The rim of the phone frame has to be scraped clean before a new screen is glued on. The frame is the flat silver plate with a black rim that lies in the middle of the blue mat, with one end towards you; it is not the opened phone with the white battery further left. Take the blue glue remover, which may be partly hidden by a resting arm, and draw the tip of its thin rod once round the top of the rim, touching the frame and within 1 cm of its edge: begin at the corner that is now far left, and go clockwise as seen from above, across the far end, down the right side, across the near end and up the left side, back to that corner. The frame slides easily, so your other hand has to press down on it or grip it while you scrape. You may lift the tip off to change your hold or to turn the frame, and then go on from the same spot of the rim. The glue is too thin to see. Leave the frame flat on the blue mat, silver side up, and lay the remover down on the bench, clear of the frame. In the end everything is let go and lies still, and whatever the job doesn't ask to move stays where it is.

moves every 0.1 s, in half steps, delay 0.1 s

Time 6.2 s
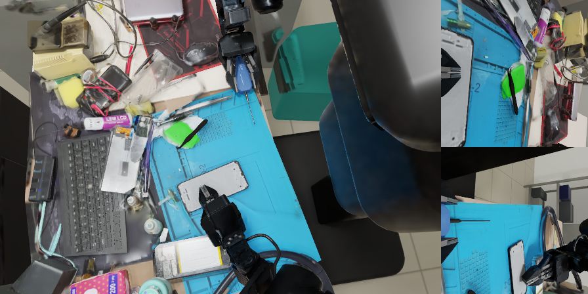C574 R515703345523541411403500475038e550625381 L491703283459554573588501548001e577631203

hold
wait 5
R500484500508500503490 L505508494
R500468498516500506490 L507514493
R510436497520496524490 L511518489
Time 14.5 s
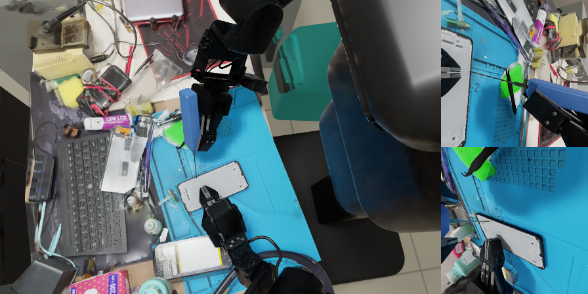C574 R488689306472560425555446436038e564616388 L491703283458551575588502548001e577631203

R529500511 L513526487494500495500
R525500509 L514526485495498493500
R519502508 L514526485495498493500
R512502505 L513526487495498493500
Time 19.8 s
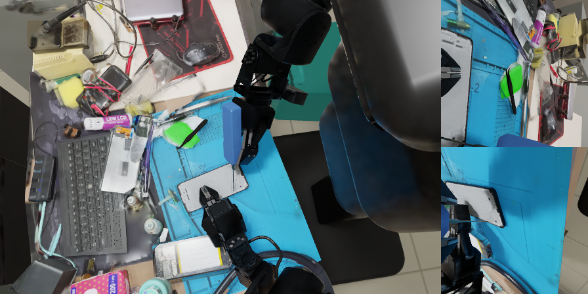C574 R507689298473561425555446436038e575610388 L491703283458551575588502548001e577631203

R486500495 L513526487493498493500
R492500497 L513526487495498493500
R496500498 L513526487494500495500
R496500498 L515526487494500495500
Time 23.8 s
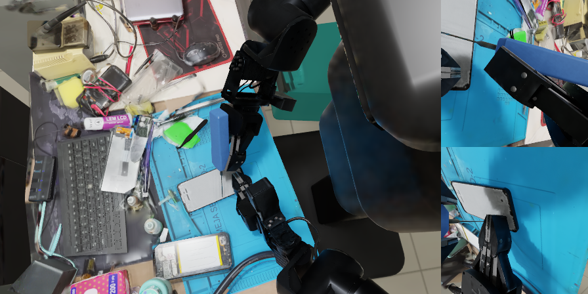C574 R501689294473560425555446437038e570616385 L509703291458554573587501549001e588628205

R471500491 L516526485495500493500
R471500491 L516526485495500493500
R471502491 L516528485492500495500
R469502491 L516528485492500495500
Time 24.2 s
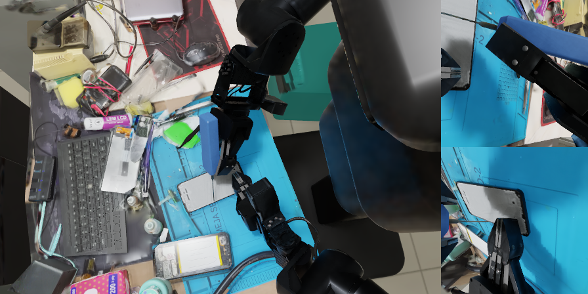C574 R496689292473560425555446437038e567619383 L509703291458554573587501549001e588628205

R469502491 L516526485495500493500
R471500491 L516526485495500493500
R471500493 L516526485495500493500
R471502491 L516526485493500493500
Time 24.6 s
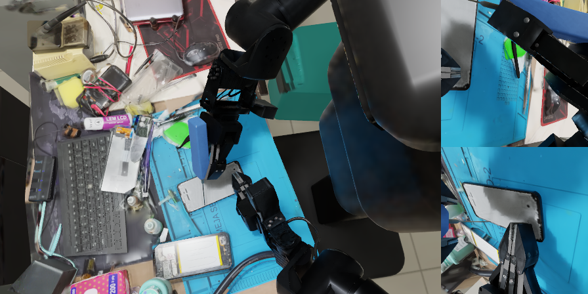C574 R490689290473560425555446437038e563622381 L509703291458554573587501549001e588628205

R471502491 L516526485493500493500
R471500491e470512495 L516526485494500495500
R471500491e470510497 L516526485494500495500
R477500494 L516528485495500493500
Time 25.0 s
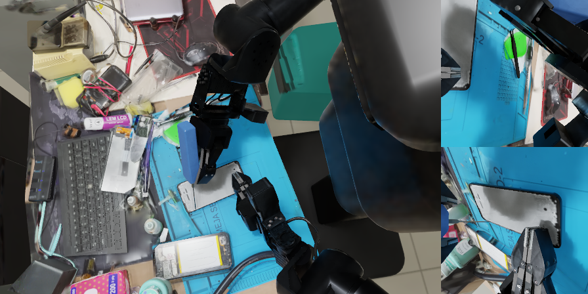C574 R485689287473560425555445436038e559624379 L509703291458554573587501549001e588628205

R480500496 L516526485493500493500
R485502505 L516526485493500493500
R489502513 L516526485494500495500
R493502513 L516526485494500495500
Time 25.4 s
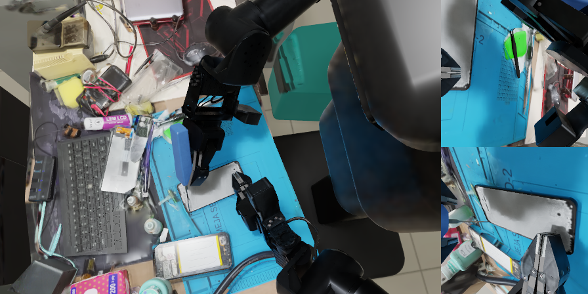C574 R483689287473560425555445437038e556625378 L509703291458554573587501549001e588628205

R493500511 L516528485495500493500
R495500508 L516526485493500493500
R495502506 L516526485493500493500
R497502506 L516526485495500493500
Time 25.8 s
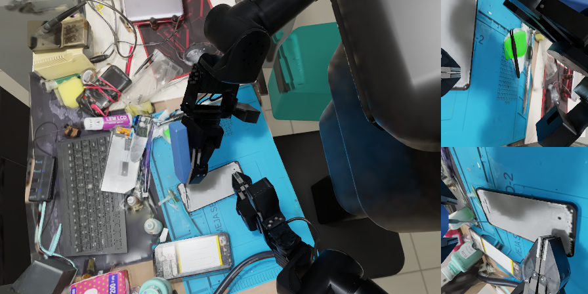C574 R482689288473560425555445437038e556625379 L509703291458554573587501549001e588628205

R497502506 L516526485494500495500
R498500504 L516526485494500495500
L516526485493500493500
L516526485493500493500
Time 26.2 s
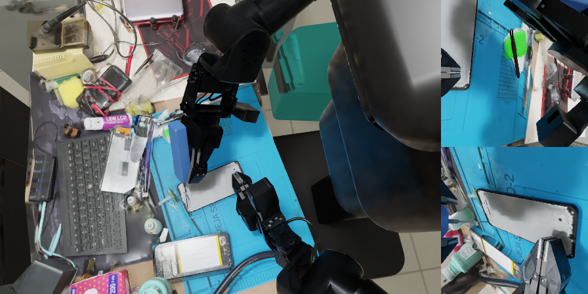C574 R482689288473560425555446436038e556625379 L509703291458554573587501549001e588628205

L516526485495500493500
L516526485494500495500
L516526485494500495500
L516526485495500493500
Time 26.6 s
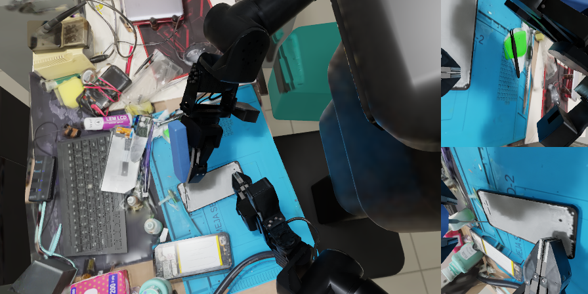C574 R482689288473560425555446436038e556625379 L509703291458554573587501549001e588628205

L516526485493498493500
R502484502 L516526485493498493500
R502468502 L516526485494500495500
R513450525494518479490 L516510480494500495500
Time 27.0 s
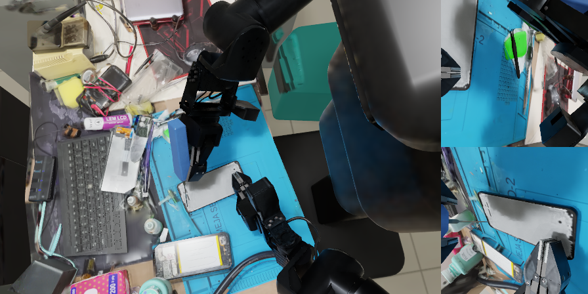C574 R482687289472562426554447435038e558624379 L509703291458554573587501549001e589627204

R527440549488536459490 L517496472495500493500
R525452589485546450490 L523470448494500495508
R519470614483550446490 L521444434498500500508
R522486617486552442490e554476503 L526430422502500500519
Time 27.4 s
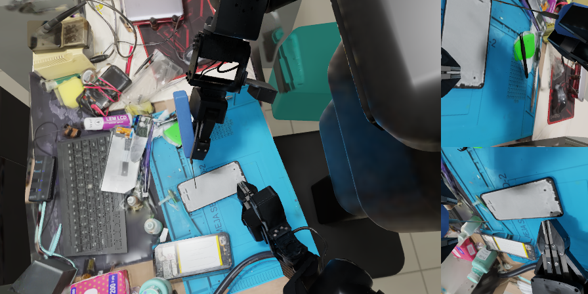C574 R487678305474565428512428431038e567621379 L514699282460558571587500549006e593621196

R530494602486552440490e545472509 L531434411500500500515
R549504573485548434490 L534438407500500502523
R555510552483544432490 L531438409500500502516
R560514538483540430490 L525454432500500500515
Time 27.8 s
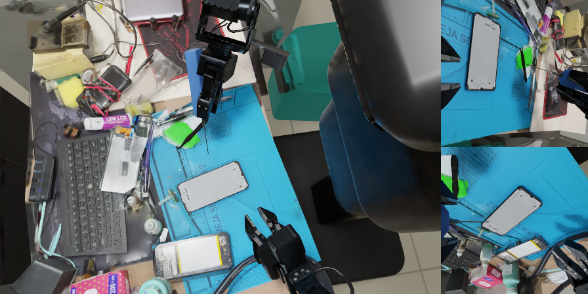C574 R495677321480568429455429445038e575616381 L520686263460558571587500550032e597608182

R561516536483536430490 L519468456500502500508
R563522535479530428490 L510482483
R562528539477526425490 L500492496
R562544546477520427490 L498494504
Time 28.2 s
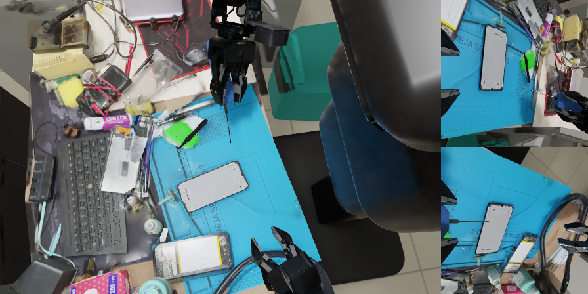C574 R506680329498563422415458469038e576612386 L522683258461559571587500549039e598600176

R561558548475514429490 L498494502
R541572534476510441490 L498494502
R520578516476506457490 L498494502
R504570496481502474490 L498496502
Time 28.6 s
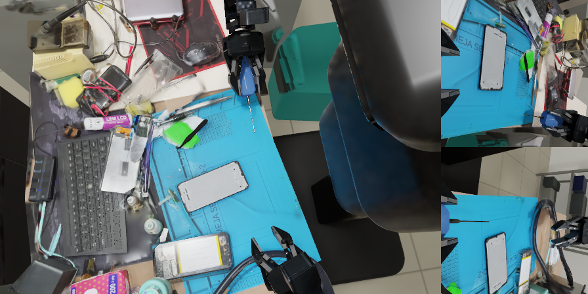C574 R517693337516544412402494479038e566614388 L522683258461558571587500549039e598600176

R491564487485502484490
R486540480489504493490
R488526483
R491510489
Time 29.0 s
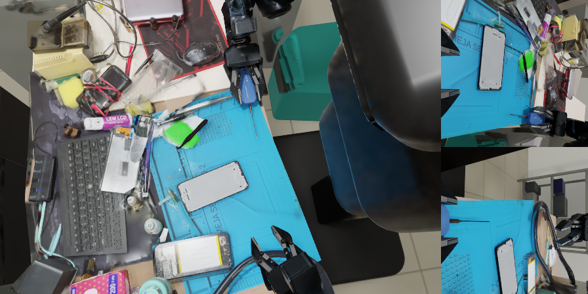C574 R517702336518537409402500480038e555623382 L522682258460558571587500549039e598600176

R495502491
R497500492
R499500492
R499500492
R497500494
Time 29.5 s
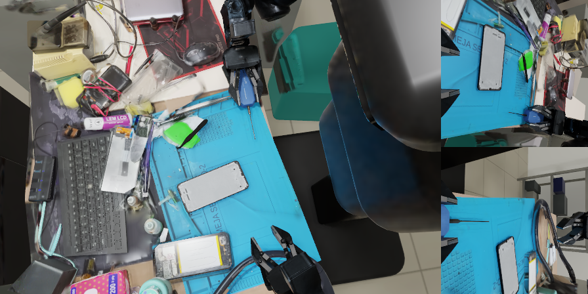C574 R517702336518537409402500480038e554624381 L522682258460558571587500549039e598600176

R496500496
R498498498
hold
hold
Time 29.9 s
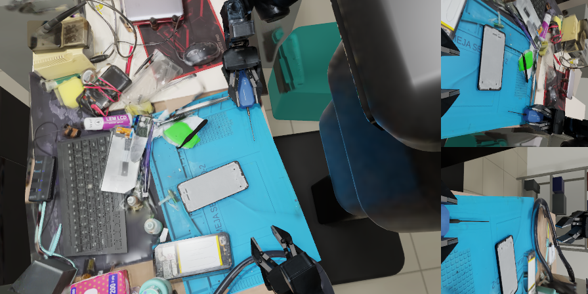C574 R516702335518537409402500481038e554624381 L522682258460558571587500549039e598600176

hold
hold
R500500500500500500518
R500500500500500500518
R500500500500500500515
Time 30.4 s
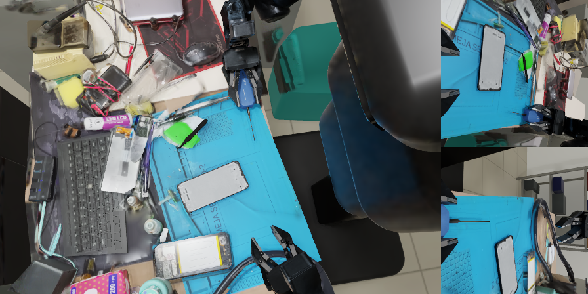C574 R516702335518536409402500481050e554624381 L522682258460558571587500549039e598600176

R500500500500500500505
hold
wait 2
R500490500
R500478500
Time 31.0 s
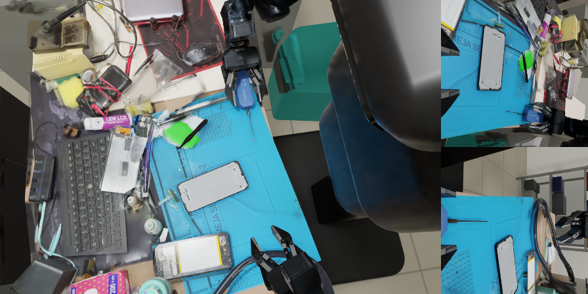C574 R516702335518536408402500481055e556623383 L522682258460558571587500549039e598600176

R501452508
R501432514
R504424522
R505422529
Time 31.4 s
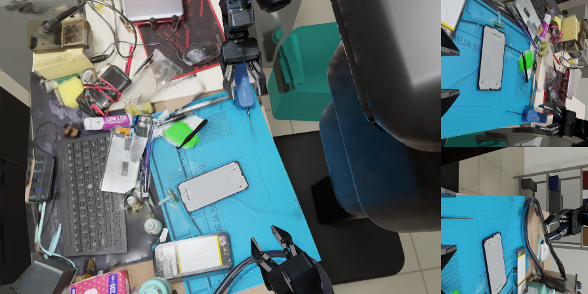C574 R515689336517536408402499482055e561616389 L522682258460558571587500549039e598600176

R504444524
R504466519
R503484508
R502496504
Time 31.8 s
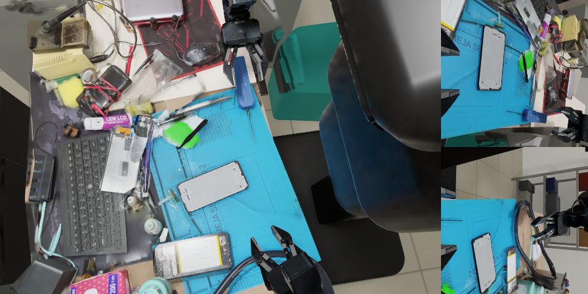C574 R515681340518536408402500481055e564609395 L522682258460558571587500549039e598600176

hold
hold
hold
hold
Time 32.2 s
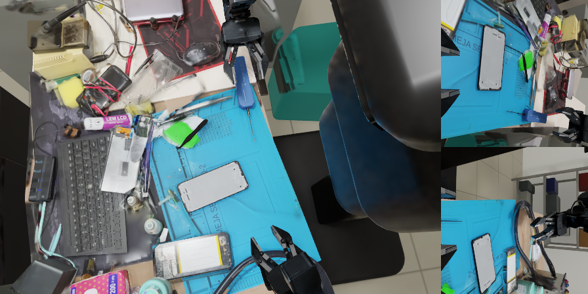C574 R515681340518536409402500481055e565609396 L522682258460558571587500549039e598600176

hold
hold
hold
hold
